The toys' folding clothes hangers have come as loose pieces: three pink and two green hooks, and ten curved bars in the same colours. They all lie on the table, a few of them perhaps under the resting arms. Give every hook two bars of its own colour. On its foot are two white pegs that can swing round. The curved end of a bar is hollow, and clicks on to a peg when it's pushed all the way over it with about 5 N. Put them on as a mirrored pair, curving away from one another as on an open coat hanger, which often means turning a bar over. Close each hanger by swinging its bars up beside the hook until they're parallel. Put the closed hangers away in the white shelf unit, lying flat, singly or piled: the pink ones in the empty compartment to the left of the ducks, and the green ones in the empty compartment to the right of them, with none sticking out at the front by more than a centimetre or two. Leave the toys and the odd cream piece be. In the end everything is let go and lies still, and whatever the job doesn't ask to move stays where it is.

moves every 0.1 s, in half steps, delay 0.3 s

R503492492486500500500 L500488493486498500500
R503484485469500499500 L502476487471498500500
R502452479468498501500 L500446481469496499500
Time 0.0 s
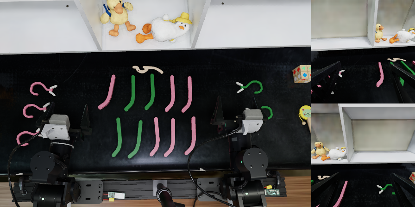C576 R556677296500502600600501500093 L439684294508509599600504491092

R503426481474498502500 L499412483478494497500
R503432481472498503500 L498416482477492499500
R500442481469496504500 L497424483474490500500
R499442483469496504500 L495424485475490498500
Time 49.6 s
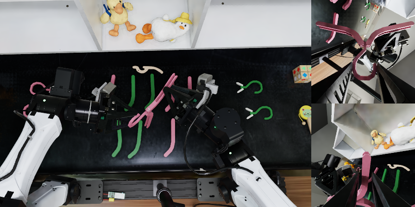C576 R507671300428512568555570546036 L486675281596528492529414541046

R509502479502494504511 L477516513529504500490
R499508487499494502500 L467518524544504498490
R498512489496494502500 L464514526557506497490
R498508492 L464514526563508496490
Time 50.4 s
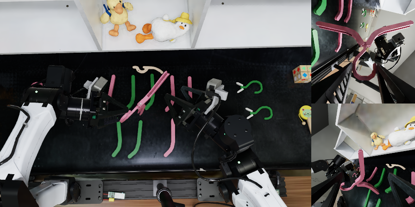C576 R512668297429511569555569546086 L480679286596529497529407520046

R502514508498486474500 L480520530565516495490
R497510512499476466500 L487522530564520494490
R488486518509466465500 L493522529562522493490
R483478522514458468500 L500524529562522490490
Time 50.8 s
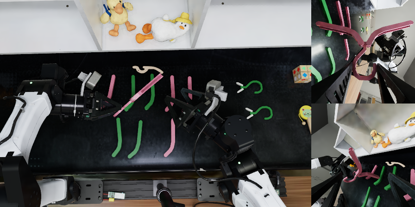C576 R513672296428515567556569545086 L475682290596529500529405491046

R480482520516452472500 L504524527562524490490
R478484519517446478500 L511520524560524489490
R476482518517442485500 L515520522558526488490
R475480520520440494500 L516516515556526487490
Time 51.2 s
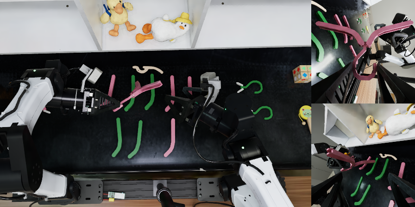C576 R513677299424534555562563547086 L474687295596527496524410463046

R474482521522438503500 L518516512558526485490
R473484518524440511500 L518514509560524485490
R473484518524442518500 L516512508560522485490
R472482517526444526500 L517510507547518488490
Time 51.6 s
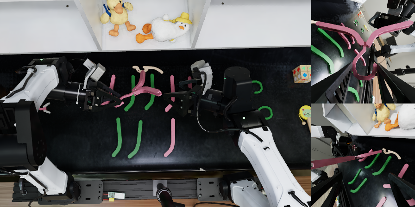C576 R511680302416542534553559560086 L475690299597524490514421440046

R472482517526448534500 L516510505534514489490
R470482516525454538500 L516512505519510493490
R468482515526458541500 L513514506511506495490
R466480511522468531500 L509510504505504496490
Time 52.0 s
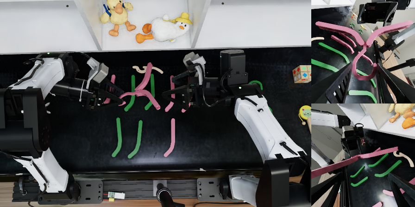C576 R508683305407535510531562572086 L477692300597522486502438421046

R466482509522476521500 L507508500
R449490498517484514500 L507504497
R433504489511488509500 L508502496
R430522471488494504500 L508502496
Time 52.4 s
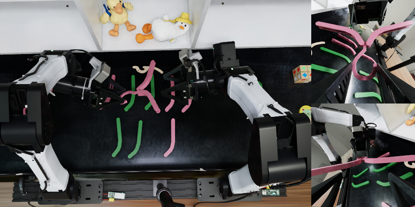C576 R505684307402520496509561579086 L478693302597521484499444417046

R437532461469498499500 L508502496
R447530472467502495500 L505502496
R450532477468502494500 L505502496
R457536481471502493500 L504498498
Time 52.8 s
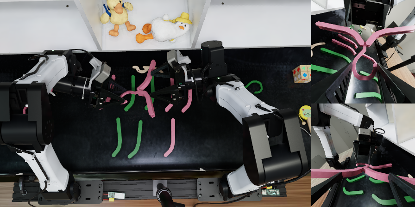C576 R496684307401514492500544590086 L478693302597521484498445417046

R461540484474502492500 L503496499
R466542482477502492500 L502496501
R469542482479500491500 L501496503
R472540481481500492500 L501494503
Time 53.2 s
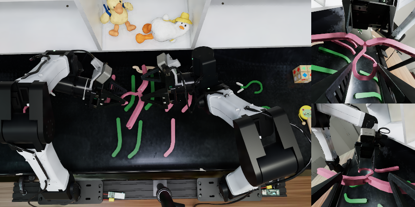C576 R489685304401513492499548588086 L478694301596521483497444417046

R473538482484500495500 L501494503
R475538484484500495500 L501494503
R476540482483498493500 L501494503
R476540482484498492500 L501496503
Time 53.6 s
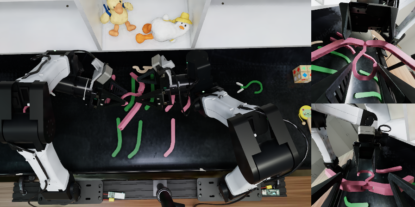C576 R486686304401514492500550586086 L478694301596521482497444417046

R474540481486498493500 L501496503
R479538481487498494500 L501496503
R485536483484498495500 L499496502
R489534483484498495500
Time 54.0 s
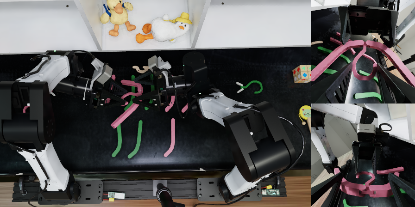C576 R484687303401514493501551586086 L478694301596521483497444417046

R490534482484498495500
R490536482486498493500
R490536482486498493500
R494532484487498494500
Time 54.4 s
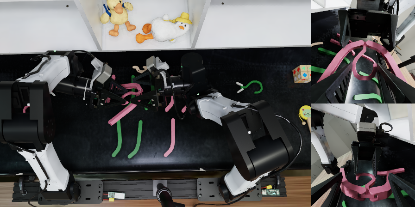C576 R483688303401514493501550586086 L479694301597519483497444417046

R498524489489500495500
R501512496492500497500
R498488506 L498506496
R497478512509500504500 L496512492499506509490
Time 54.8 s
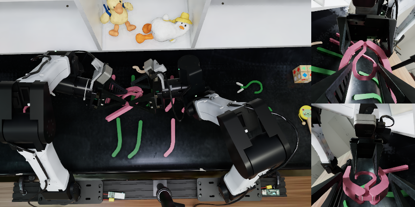C576 R482692301402516491501556583086 L479693301597519484497443418046

R497478512509500504500 L497512491499506509490
R497480512509500504500 L497512491499506509490
R497480512509500504500 L497510493500504507490
R498480511509500504500 L498506496501504506490
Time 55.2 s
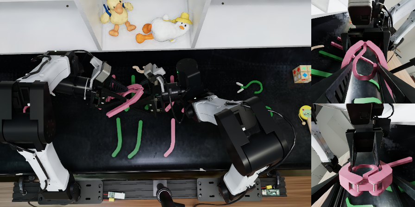C576 R482695299402517490502560580086 L479692302598516486497443418046

R499484509508500503500 L499504497
R499488504506500502500
R501490503
R502492501
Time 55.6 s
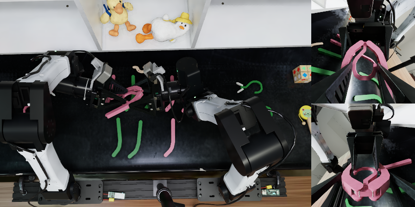C576 R481694300402517490502559581086 L479694301597519483497443418046

R502494501
R502496501
hold
hold
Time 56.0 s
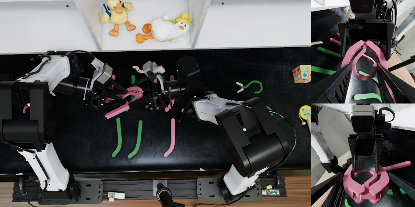C576 R481693301402516490501557582086 L479694301596520483497443418046

hold
hold
R525496502500500500506
R550492504500500500506
R568486506
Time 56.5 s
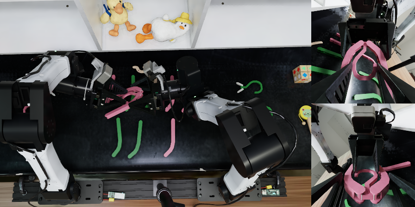C576 R481692301402516490501556583086 L479694301596520483497443418046

R572484504507496504500
R569490505519506500500 L481496514500486507490
R569494507532516495500 L462494525499472516490
R574508503533524486500 L444488523487460523490
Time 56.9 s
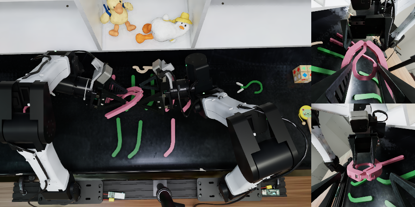C576 R489692302402519492505561579092 L479694301596520483497443418046

R578530498525528476500 L437492516472454525490
R580542502521530471500 L436504513465452525490
R582546506522530467500 L436512513462450525490
R584546507521530464500 L435516515465450525490
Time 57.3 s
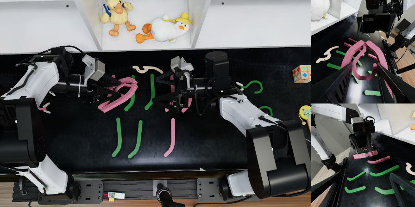C576 R501688304402522504514550586092 L473691307596528500512457410046

R584548507520528463500 L434518517469450525490
R582550506516526461500 L435520519472448525490
R583554504515524459500 L434522521476448525490
R584554503510520459500 L432522523476448525490
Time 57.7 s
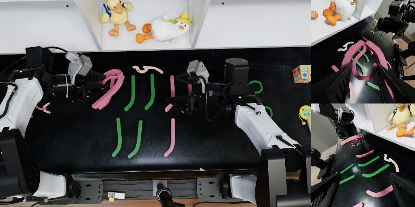C576 R514690306409534523535535587092 L464688312589539521538456419046

R585554501507518457500 L430524526478448526490
R586552504505514456500 L428526529481446526490
R587544509508512455500 L427526531482446527490
R588536515508508455500 L428528534482444527490
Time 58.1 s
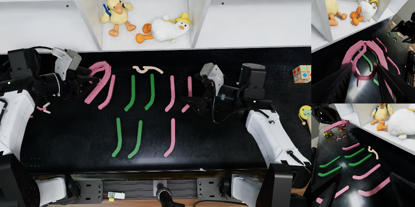C576 R527694308421548538552520583092 L454687317576551540562461432046

R587532517506506454500 L428528537484444528490
R587532517504502454500 L429526542486444529490
R588538515499500454500 L432524546487444530490
R589544513495498456500 L440520554492446531490
